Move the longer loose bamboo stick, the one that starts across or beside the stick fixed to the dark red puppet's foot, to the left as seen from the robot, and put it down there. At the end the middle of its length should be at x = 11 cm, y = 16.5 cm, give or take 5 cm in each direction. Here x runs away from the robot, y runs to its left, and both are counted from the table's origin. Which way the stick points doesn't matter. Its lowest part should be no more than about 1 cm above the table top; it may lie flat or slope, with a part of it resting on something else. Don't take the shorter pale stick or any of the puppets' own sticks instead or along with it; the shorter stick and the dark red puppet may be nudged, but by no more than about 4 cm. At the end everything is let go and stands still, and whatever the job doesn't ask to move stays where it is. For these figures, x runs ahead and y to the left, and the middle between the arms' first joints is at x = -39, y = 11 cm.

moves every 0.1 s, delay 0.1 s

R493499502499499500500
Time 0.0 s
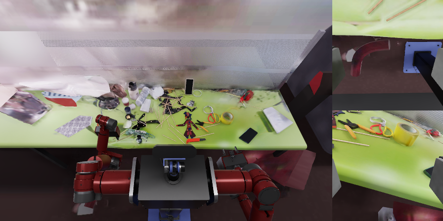C555 R617799377500538593595471512078e618765244 L402796396501600504600499501078e400775350

R486498505497497500500
R473496509496495501500e539511520
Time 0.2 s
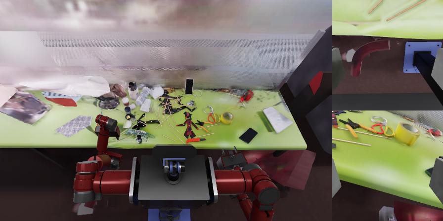C555 R614799378498540592595472514078e622766246 L402796396501600504600499501078e400775350

R463495512495493501500
R452495515493490500493
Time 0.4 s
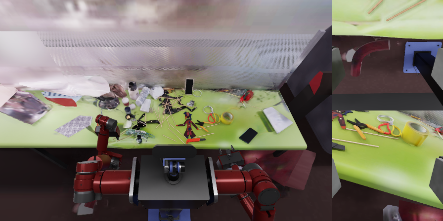C555 R609799379495543590595474518078e628769250 L402796396501600504600499501078e400775350

R445494518492489501493
R443494519492489501485e496537562
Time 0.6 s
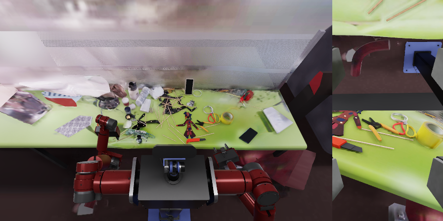C555 R595799383487552584593476529072e632777263 L402796396501600504600499501078e400775350

R443495519493490501486e479535563
R442497519492491503483e479528568
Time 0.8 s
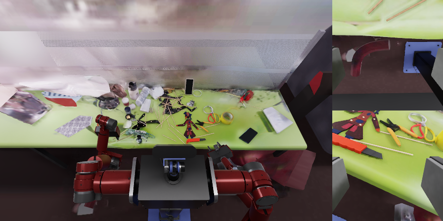C555 R583800386481558579590479537060e629784277 L402796396501600504600499501078e400775350

R443499520492490502486
R444502521493490502483
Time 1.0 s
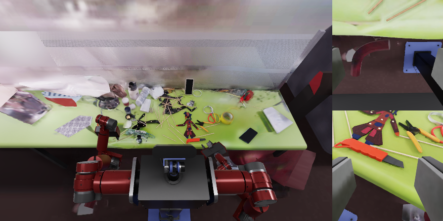C555 R570801389474564573587483546048e623789290 L402796396501600504600499501078e400775350

R445505520493491502486
R447511520491491501485e487499562
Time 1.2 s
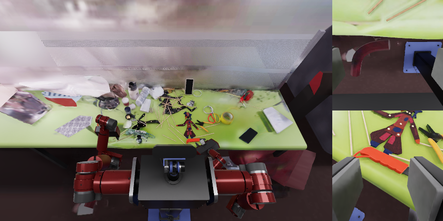C555 R561802392470566568585487551037e619790300 L402796396501600504600499501078e400775350

R448514521491490502488e493494563
R462516522494492500500
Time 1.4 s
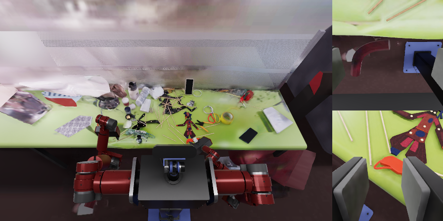C555 R549806396464571560581493558027e615790312 L402796396501600504600499501078e400775350

R469517519494494501500
R477516515495495501500e503490532
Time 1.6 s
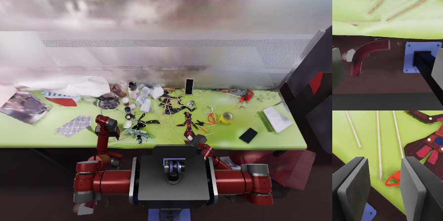C555 R541810400460574554578496563025e613789321 L402796396501600504600499501078e400775350

R485514512497496500500e510489531
R495510510498497499500
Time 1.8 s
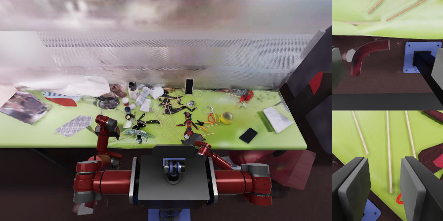C555 R536813402457575550575500566025e613787327 L402796396501600504600499501078e400775350

R498506506
R499503503
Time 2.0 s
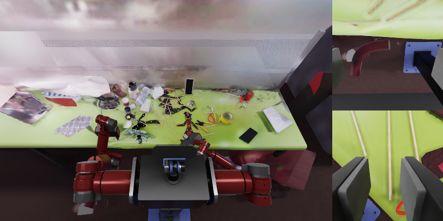C555 R535816404456576548574500567025e614786330 L402796396501600504600499501078e400775350

Re507496508
Re508496508
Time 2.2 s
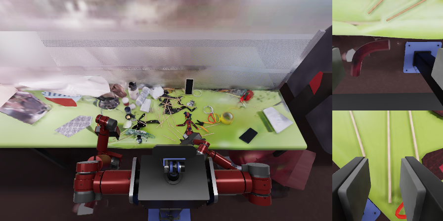C555 R534816404456576548574501567025e615785331 L402796396501600504600499501078e400775350

R502500502
hold
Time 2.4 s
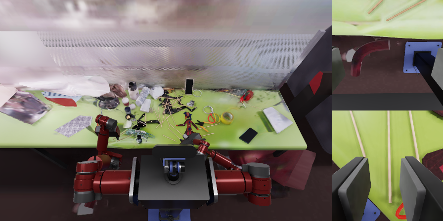C555 R534816404456576548574500567025e616784332 L402796396501600504600499501078e400775350

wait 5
R497500505
R493501510
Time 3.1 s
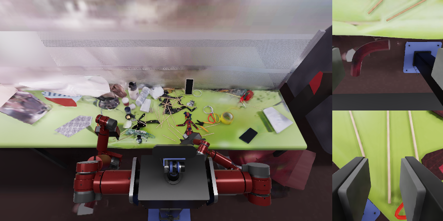C555 R534816405457576548574500567025e616784333 L402796396501600504600499501078e400775350

R490505513e502489521
R489509516e504487524
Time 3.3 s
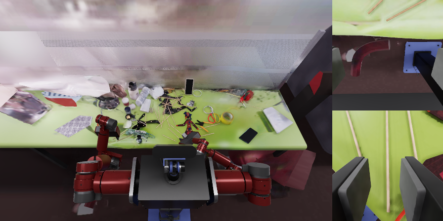C555 R532817407456576548574501567025e615783335 L402796396501600504600499501078e400775350

R496514515501499498500
R497517508
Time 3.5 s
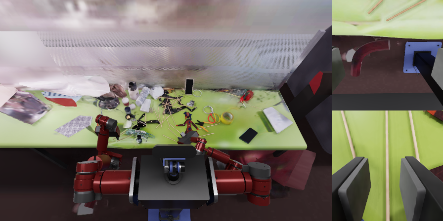C555 R530820411456576548574500568025e615781340 L402796396501600504600499501078e400775350

R498513503
R499509500e508493509
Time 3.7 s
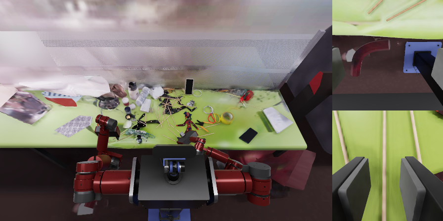C555 R530823412457576548574500568025e616780341 L402796396501600504600499501078e400775350

R500504500e509493510
R503501502
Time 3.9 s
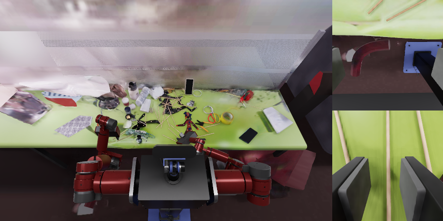C555 R529824412457577548574500568025e617779342 L402796396501600504600499501078e400775350

hold
hold
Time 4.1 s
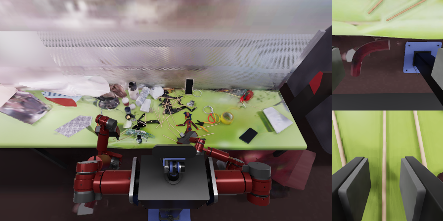C555 R529824412457577548574500568025e617779342 L402796396501600504600499501078e400775350

hold
R500501500
R500502500
R500502500e506495507
R500502500e507494508
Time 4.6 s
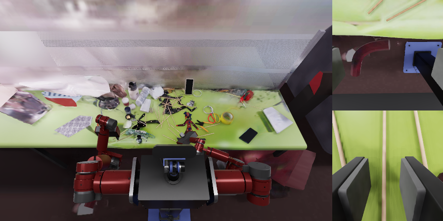C555 R529825412456577547574500568025e617779343 L402796396501600504600499501078e400775350

R502501502
R500501501
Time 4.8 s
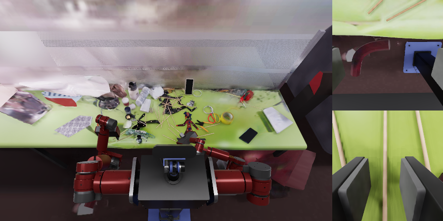C555 R529825412457577548573500568025e618777344 L402796396501600504600499501078e400775350

R500502500
hold
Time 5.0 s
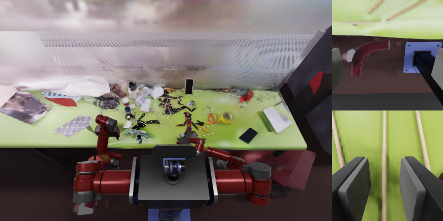C555 R529825412457577548574499568025e618777344 L402796396501600504600499501078e400775350

R500502500
R500502501e504497504
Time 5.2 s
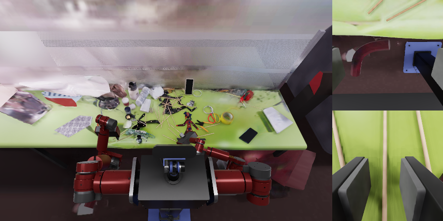C555 R529826412457577548574499568025e619777344 L402796396501600504600499501078e400775350

R500502500e504496505
R501501501
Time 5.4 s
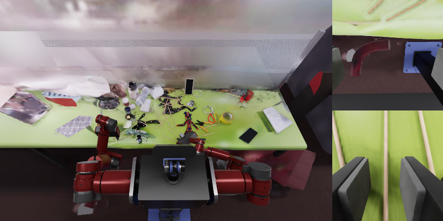C555 R529826412457577547574500568025e619777345 L402796396501600504600499501078e400775350

R500500500
hold
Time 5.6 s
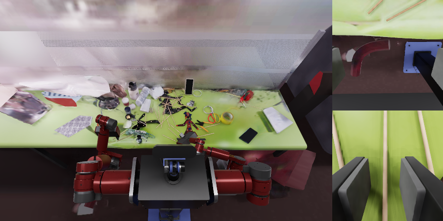C555 R529826412457576548574500568025e619777345 L402796396501600504600499501078e400775350

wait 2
R500500500500500500475
R500500500500500500475
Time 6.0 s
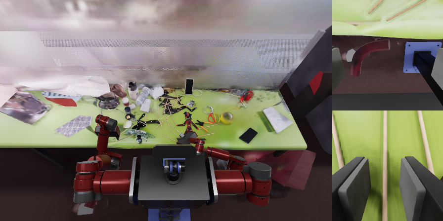C555 R529826412457577548574500568008e619777345 L402796396501600504600499501078e400775350

R500500500500500500492
hold
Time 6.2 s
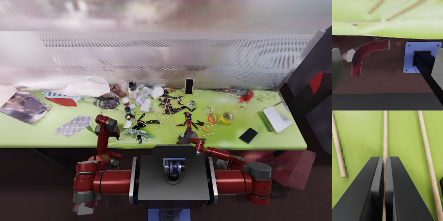C555 R529826412457577548574500568002e619777345 L402796396501600504600499501078e400775350

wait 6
R500495501
R499490501
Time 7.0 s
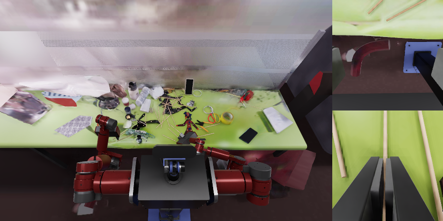C555 R529826412457577547574500568002e619776345 L402796396501600504600499501078e400775350

R494483503501496500499
R490477505501493500499
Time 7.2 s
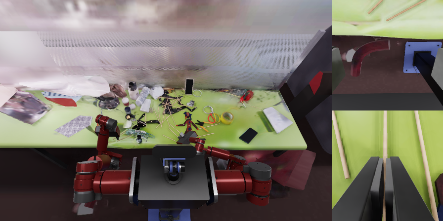C555 R529823412456577547573499569002e619775347 L402796396501600504600499501078e400775350

R481477511502489499499
R472479515503484498499
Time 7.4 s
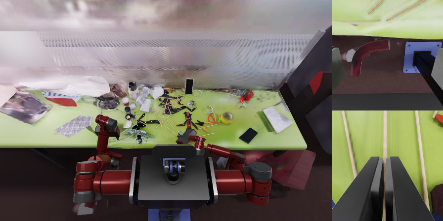C555 R526819413453577544568499574002e618772351 L402796396501600504600499501078e400775350

R469490518504482498499e487465535
R467499519504482499499e483460534
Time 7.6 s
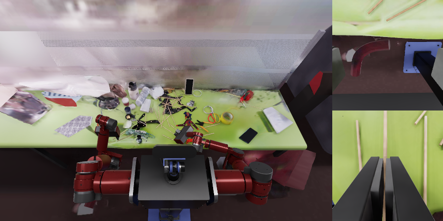C555 R517816416447576537554496584002e614764359 L402796396501600504600499501078e400775350

R478507518504486498499
R483514513503490498499
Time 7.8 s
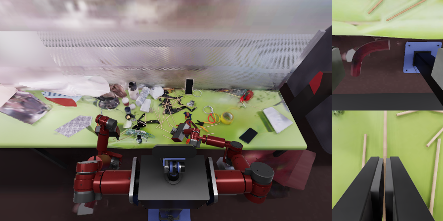C555 R512817419444576533546495589002e612758364 L402796396501600504600499501078e400775350

R492515509502494497499
R498512507502496498499
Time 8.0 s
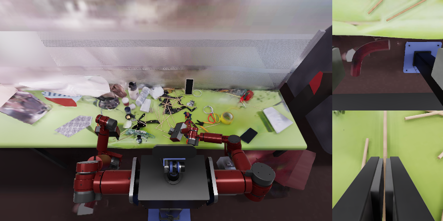C555 R509821421443576531539493592002e607748370 L402796396501600504600499501078e400775350

R498510503
R501508503
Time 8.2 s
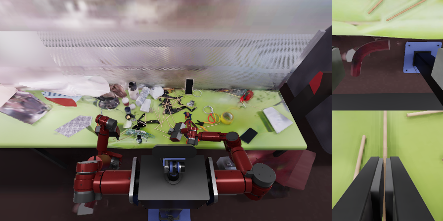C555 R508823421442576530538492592002e605745371 L402796396501600504600499501078e400775350

R499505500
R499503500
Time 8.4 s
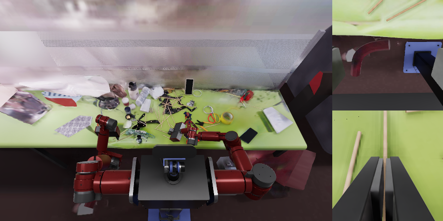C555 R508825422442576530537492592002e604744371 L402796396501600504600499501078e400775350

hold
hold
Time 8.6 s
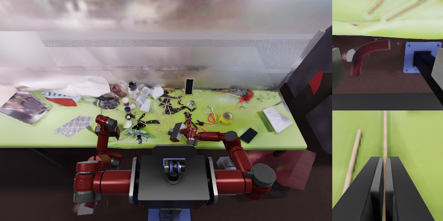C555 R508825422442576530537492592002e604744371 L402796396501600504600499501078e400775350

hold
hold
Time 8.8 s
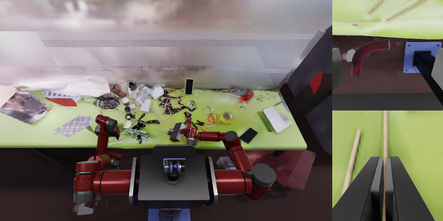C555 R508825422442576530537492592002e604744371 L402796396501600504600499501078e400775350

R500500500500500500517
R500500500500500500517
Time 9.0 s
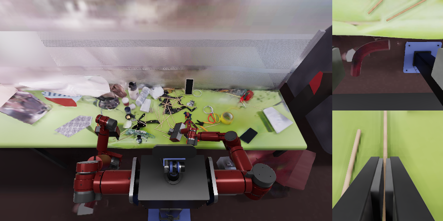C555 R508825422442576530537492592007e604744371 L402796396501600504600499501078e400775350

R500500500500500500506
hold
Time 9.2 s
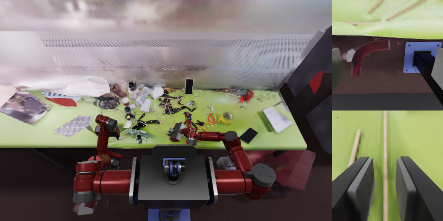C555 R508825422442576530537492592018e604744371 L402796396501600504600499501078e400775350

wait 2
R501494499
R502488499
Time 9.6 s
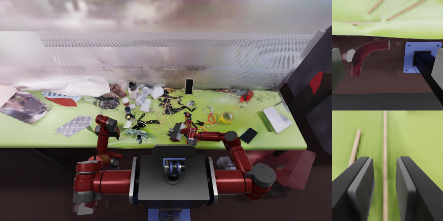C555 R508825422442576530537492592018e604744372 L402796396501600504600499501078e400775350

R507480498500500500513
R511474495500500500513
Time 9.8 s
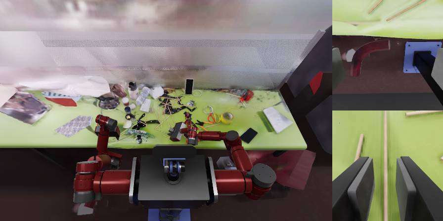C555 R509820421443576530537491593028e608743372 L402796396501600504600499501078e400775350

R518471492500500501529
R523471488500500501526
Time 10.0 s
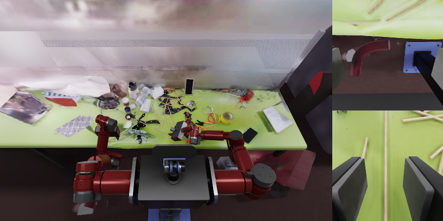C555 R512816420443576530537492593039e612743372 L402796396501600504600499501078e400775350

R525476489500501500530
R524480489500500500520
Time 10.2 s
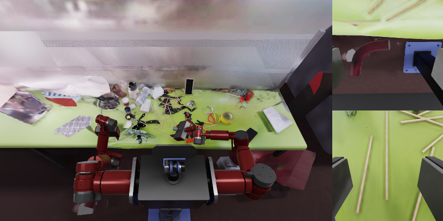C555 R517810417443576530537492593064e619742372 L402796396501600504600499501078e400775350

R518486493500500500506
R513491496
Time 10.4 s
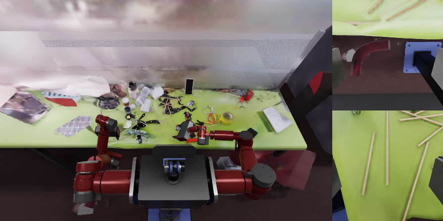C555 R521806415443576530537491593077e625742371 L402796396501600504600499501078e400775350

R506496497
Re502505497
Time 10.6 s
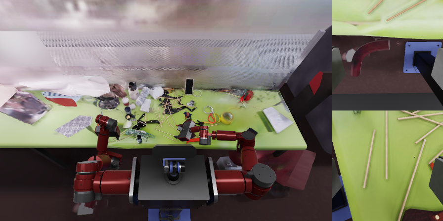C555 R524805414443576530537491593077e627742370 L402796396501600504600499501078e400775350

Re501505498
hold
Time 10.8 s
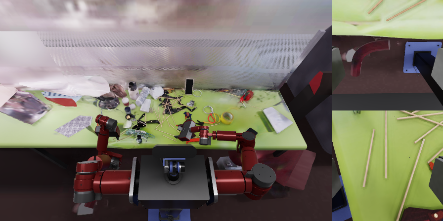C555 R524804414443576530537491592077e628743370 L402796396501600504600499501078e400775350

hold
hold
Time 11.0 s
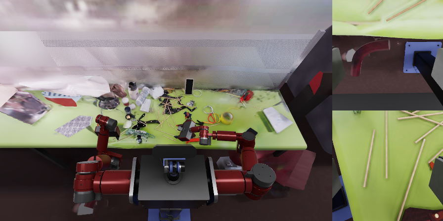C555 R524804414443576530537492592077e628743370 L402796396501600504600499501078e400775350

hold
hold
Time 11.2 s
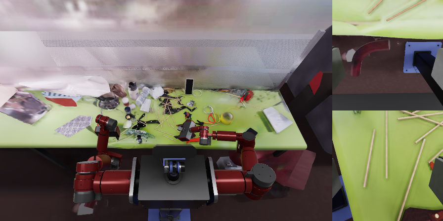C555 R524804414443576530537491592077e628743370 L402796396501600504600499501078e400775350

hold
hold
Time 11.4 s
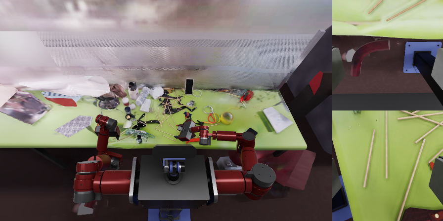C555 R524804414443576530537492592077e628743370 L402796396501600504600499501078e400775350

hold
hold
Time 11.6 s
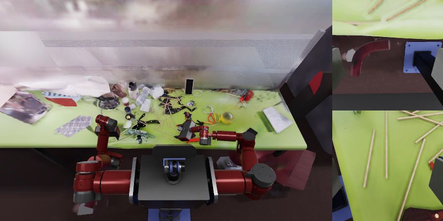C555 R524804414443576530537491592077e628743370 L402796396501600504600499501078e400775350

hold
hold
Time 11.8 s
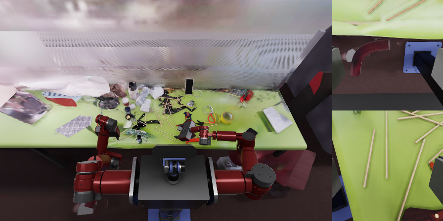C555 R524804414443576530537491592077e628743370 L402796396501600504600499501078e400775350

hold
hold
